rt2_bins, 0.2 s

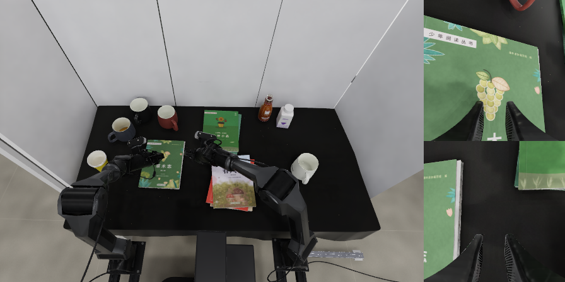R 365 45 56, 42 29 -86, -4 -94 -34, 19. L 372 211 49, 55 -41 -73, -5 -89 46, 20. Camera -117 3 970, 52 -2 -85, -2 -100 1

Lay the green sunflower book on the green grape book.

0 133 107 131 125 129 128 209 135 106 132 133 128 127 207
